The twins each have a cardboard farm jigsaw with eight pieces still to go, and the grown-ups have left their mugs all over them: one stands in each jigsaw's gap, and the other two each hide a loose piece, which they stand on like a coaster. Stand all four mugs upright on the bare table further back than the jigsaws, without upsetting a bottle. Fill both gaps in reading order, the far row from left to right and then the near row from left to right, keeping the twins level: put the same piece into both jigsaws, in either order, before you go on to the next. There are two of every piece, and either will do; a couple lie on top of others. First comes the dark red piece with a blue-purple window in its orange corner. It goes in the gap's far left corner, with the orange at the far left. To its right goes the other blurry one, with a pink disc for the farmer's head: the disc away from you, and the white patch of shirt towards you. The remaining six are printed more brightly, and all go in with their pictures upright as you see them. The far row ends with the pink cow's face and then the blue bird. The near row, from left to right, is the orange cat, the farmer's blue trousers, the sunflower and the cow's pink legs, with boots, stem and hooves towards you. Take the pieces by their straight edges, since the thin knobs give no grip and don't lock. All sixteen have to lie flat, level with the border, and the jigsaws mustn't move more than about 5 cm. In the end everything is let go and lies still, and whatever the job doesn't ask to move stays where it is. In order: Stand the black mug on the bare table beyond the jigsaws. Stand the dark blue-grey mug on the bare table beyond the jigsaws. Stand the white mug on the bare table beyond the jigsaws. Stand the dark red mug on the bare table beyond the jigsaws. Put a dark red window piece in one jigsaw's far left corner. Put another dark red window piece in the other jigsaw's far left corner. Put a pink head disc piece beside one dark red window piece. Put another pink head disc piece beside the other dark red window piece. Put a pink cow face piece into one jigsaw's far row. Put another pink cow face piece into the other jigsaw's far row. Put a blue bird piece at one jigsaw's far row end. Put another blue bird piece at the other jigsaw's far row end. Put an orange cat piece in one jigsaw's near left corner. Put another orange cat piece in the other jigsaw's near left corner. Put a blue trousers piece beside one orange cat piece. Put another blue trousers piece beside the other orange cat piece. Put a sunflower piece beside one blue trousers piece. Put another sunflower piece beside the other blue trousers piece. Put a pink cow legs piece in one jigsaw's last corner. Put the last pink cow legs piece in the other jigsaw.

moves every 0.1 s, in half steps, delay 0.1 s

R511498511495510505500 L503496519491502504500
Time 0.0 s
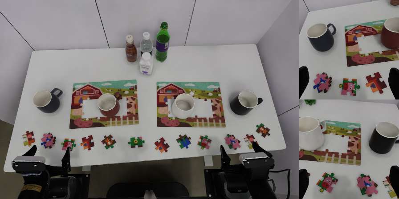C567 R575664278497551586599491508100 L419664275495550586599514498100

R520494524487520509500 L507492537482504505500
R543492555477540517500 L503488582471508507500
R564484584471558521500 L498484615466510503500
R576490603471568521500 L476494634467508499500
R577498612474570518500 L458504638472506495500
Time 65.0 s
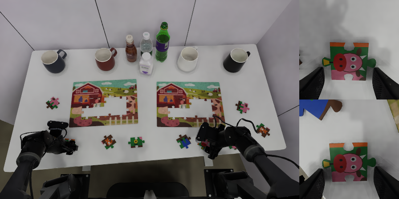C567 R564711287487599506543501590060 L412712281501600508600500490059

hold
hold
hold
R502502501501498498475 L502502501500502500475
R502502501501498498475 L502502501500502500475
R501502502501498498486 L502502501500502500487
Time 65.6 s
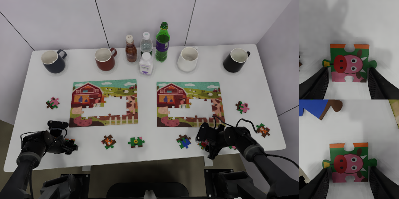C567 R564712287486599506543501590046 L412712281501600508599500490046

R502498501501498496492 L502502499500502500492
R502496501501498498492 L502502499500500500492
R502498501501498498492 L502502499498500499492
R502490501 L501490498
R502484501 L501478498
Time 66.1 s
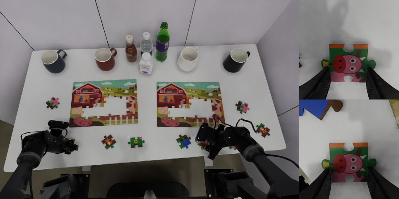C567 R564712287487599506543501590043 L412712282501600509599500489043

R501464511499496498490 L523462523497476497490
R499446527501492496490 L544448551497450495490
R493452562500484494490 L570454587498418493490
R492466591498476491490 L584472604494398492490
R490482611497470489490 L593482614491386494490
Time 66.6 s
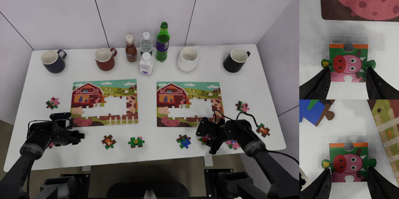C567 R563706293488599505539500592043 L422706290503600506599496516043

R489490617497466489490 L594486619489382495490
R488490619497464489490 L596486621491382495490
R489490617494462490490 L594488619489382495490
R489492615492462490490 L597486617488384497490
R490492613492462490490 L597486615488384497490
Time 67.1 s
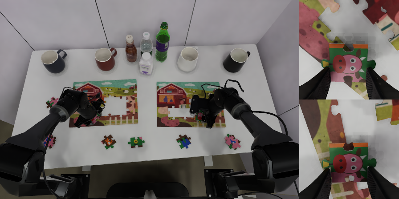C567 R561705318494600501518501598043 L443706314504600501557497582043

R492504583494472490490 L590494603488394497490
R494514552496478493490 L579502590488402497490
R498520524497488495490 L547512556490436497490
R499518512497492497490 L521516530494462500490
R500508508 L501510511498484501490
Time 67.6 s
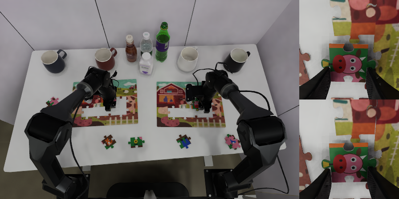C567 R559710331498600495503505600043 L460710333506600496496504600043

R500502508 L494502507500494500490
R499496510 L495502505
R499494510 L493500504
R500494508 L493500502
R500494508 L493500502
R498494508 L493500502
R498494506 L493500502
R499496504 L496502501
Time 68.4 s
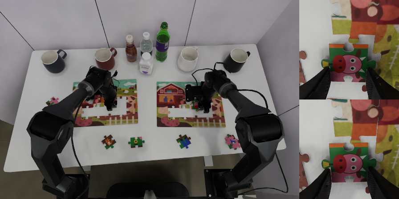C567 R559710332499600495502505600043 L461710333506600496494504600043

L495500503
L497500503
L497500503
hold
hold
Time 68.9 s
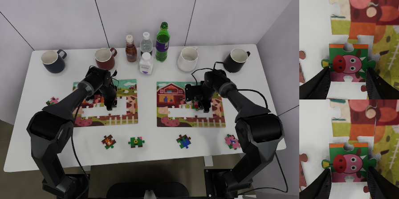C567 R559710333499600495502505600043 L460710333507600496494504600043

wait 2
L498500499
L496500499
R500502500 L494500498
R498504501 L492500500
R493504502 L489500501
R489504503 L485500502
R490504506502502501490 L487502503
R492504506 L489502503
R494504507 L491500504
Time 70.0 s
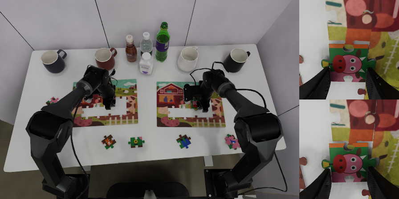C567 R558710333499600496500504600043 L459710334507600497493504600043

R496502505 L493500502
R499502504 L496500501
hold
hold
hold
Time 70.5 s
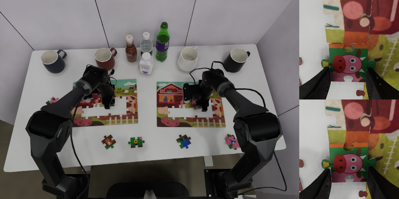C567 R557710334499600497500503600043 L458710335507600497493504600043

hold
hold
hold
hold
R500500500500500500514 L499500498502500501514
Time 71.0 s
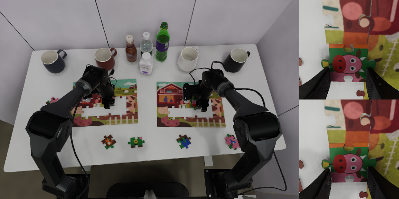C567 R557711334499600496501504600043 L458710335507600497493504600043

R500500500500500500514 L499500498502500501513
R500500500500500500509 L501500498502500501509
hold
hold
hold
R500490500 L500488500
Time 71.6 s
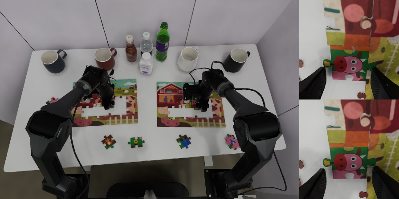C567 R557711334499600496501504600056 L457711335506600496493504600055

R501480498 L498478499
R501482498 L500480500
R499486496 L500480500
R499488496 L499482502
R499488496 L501484502
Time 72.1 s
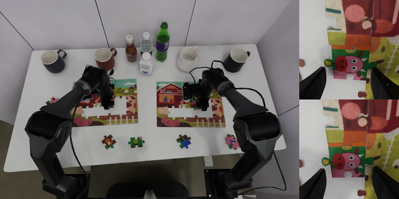C567 R557710335499600497502503600056 L457710334506600496493504600055

R501488496 L501484502
R499490496 L501484502
R499492498 L501486504
R501496498 L503490505
L501494504
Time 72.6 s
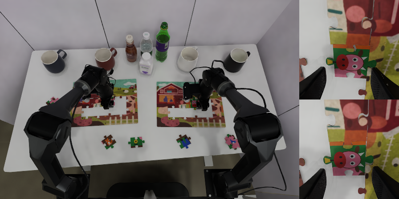C567 R557709334499600497502503600056 L457709334506600496493504600055

hold
hold
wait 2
R500492500 L500488500
R500484500 L500476500
R509464488500504500500 L476462481502510499500
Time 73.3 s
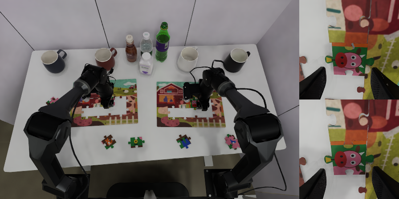C567 R557708334499600497502503600056 L457707335506600497494503600055

R519450476502508501500 L450454462506520500500
R546464444504520501500 L415472433505534504500
R566488416501532502500 L391496414503544505500
R581510400501538502500 L378512407502552507500
R583516402503540505500 L376516408505554505500
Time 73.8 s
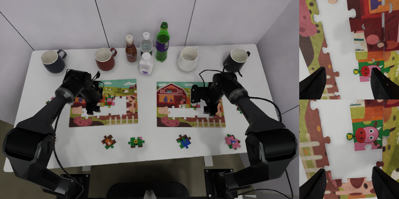C567 R565701324499600498512503599056 L443700323505600498511501599055

R580516404505540505500 L377516411505554505500
R578514405505540505500 L377516411505556505500
R578514403505538505505 L377516411502556507505
R578514403506538508505 L378514409502556507505
R576516403506536508500 L378514409502556507500
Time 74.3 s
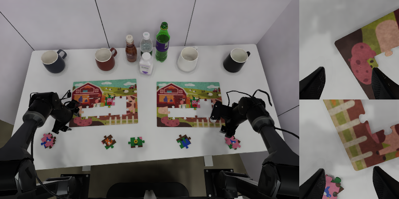C567 R584702301496600501542501591060 L414701302502600498548501588059

R576516404504536507500 L378516409502556507500
R554526432503526505500 L398526425503550505500
R533534455503516503500 L417536438501542504500
R514532479503508503500 L452534464501528504500
R506524491 L476530483501516502500
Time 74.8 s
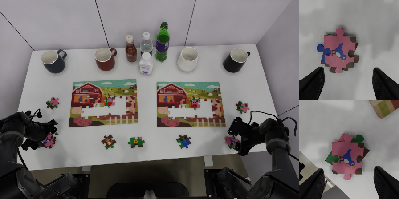C567 R594706288493600504557501582060 L395705287499600499570501571059

R502516499 L491522495502506501500
R500512500 L497516497
R499510498 L499512498
R497510497 L501512498
R497510497 L502512499
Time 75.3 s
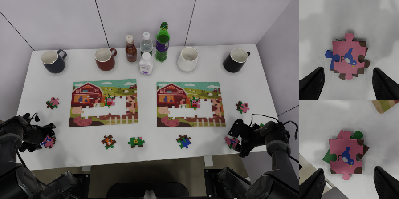C567 R595707287493600506557499582060 L393706286498600501573501568059

R497510497 L502512499
R499510498 L502510499
R499506498 L500506500
hold
hold
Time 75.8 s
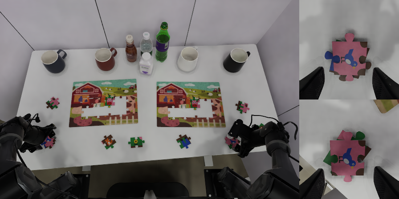C567 R595708287492600505558500582060 L393708286498600500574501568059

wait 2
R498506499496502501500 L504506501498498501500
R497510497491504502500 L504512501
R499514498491504502500 L504518501495498503500
R500518500494504498500 L502522501
R504514501 L500518500
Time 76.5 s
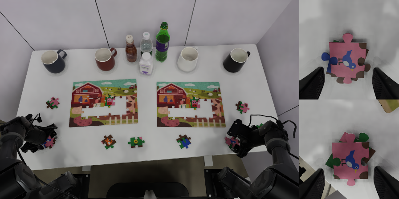C567 R594710287490599502560504580060 L394710286499600499573502569059

R502512501 L498514499
R502506501 L498508499
L498504499
hold
hold
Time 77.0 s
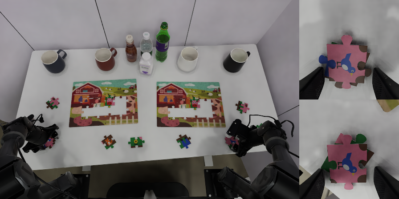C567 R595711287491600502561503579060 L394712286498600499572502569059

hold
hold
hold
hold
hold
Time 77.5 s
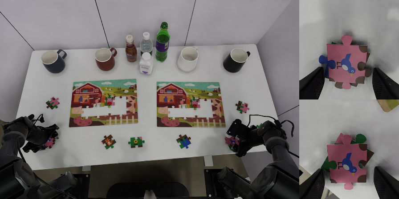C567 R595711287491600502561504579060 L394712286498600498573503569059

hold
R501502498498496499475 L500502500500500500475
R501502498498498499475 L500502500500500500475
R499502496498498499487 L502502499500500500487
R501502498498498499492 L505502495499498498492
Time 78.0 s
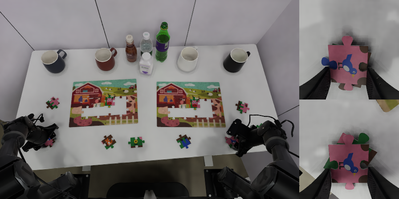C567 R595712287491600502561503579043 L393711287496600499573503568043

R501500498498498499492 L504502493499498498492
R501500498498498499492 L504502493499498498492
R501496498 L505492495
R501490498 L505480495
R499474504 L532464511497490495490
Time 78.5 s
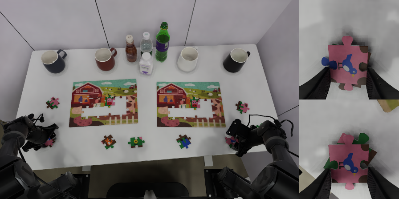C567 R595712287492600502560503580043 L393711287496600499573503568043

R496458507498496499490 L557448528498482493490
R483456539501486496490 L592452552499468489490
R471462569503476490490 L615464566499460489490
R461474589503470488490 L631474575497454487490
R457482596501468490490 L637480577496452484490
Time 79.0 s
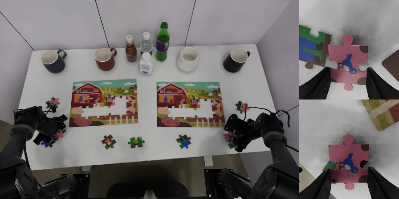C567 R591707293494600499551504586043 L407707295499600497564503577043

R455488596499468489490 L639482577494450484490
R455488596497468489490 L639484575494450484490
R455488596496468491490 L639484575492452483490
R455488596496468491490 L638482573492452485490
R453488595496466491490 L638480573490454485490
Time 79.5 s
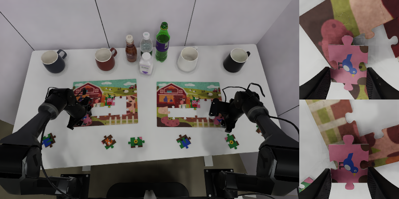C567 R582706312502600496528503596043 L435707312508600496537501593043

R453488595496466491490 L638480573490454485490
R458492586496468493490 L638480571488454484490
R462498579496470493490 L639478569485454486490
R475506553497478495490 L623486560485458486490
R485510531499486498490 L609494550487464488490
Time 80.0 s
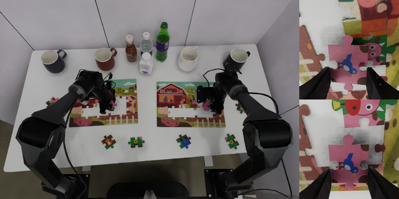C567 R573708330509599493506506600043 L462707329517598494508504600043

R494508515500494500490 L569504527490476491490
R497506512 L539508510493486494490
R496500514 L515500500495494495490
R496498514 L507498498497498495490
R497498510 L507498498497498495490
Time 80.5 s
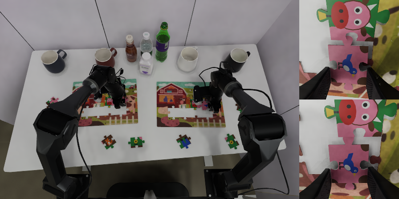C567 R572711331510599491503509600043 L472710335520598493496508600043

R497498510 L507498498497498495490
R497498510 L507498498497498495490
R497498510 L507498496497498495490
R497498510 L507498496
R498498508 L507498496
R498498506 L505498497
R499498504 L501498496
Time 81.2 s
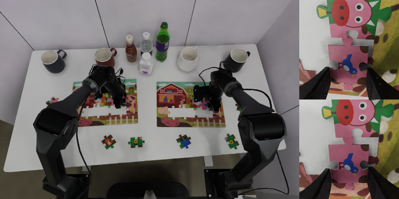C567 R572711332510599492502508600043 L473710335522597493494509599043

R499498504
hold
hold
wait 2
L499502498498506516490
L497504495496510530490
